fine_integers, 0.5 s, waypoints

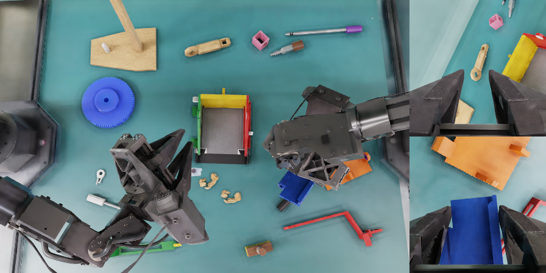R -57 -189 77, -4 -39 -92, -56 -75 35, 43. L -39 52 247, 78 -49 -38, -60 -43 -68, 21. Camera -156 -7 792, 22 4 -97, 0 -100 -5
-5703,-18888,7696,26182,-8094,1060,4296,-3910,5218,24695,-19192,15938,-16571,2070

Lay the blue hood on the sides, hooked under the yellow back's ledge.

-7827,-18621,9407,24447,-9437,-1932,0,-7589,855,28063,-21036,15126,-17106,2094
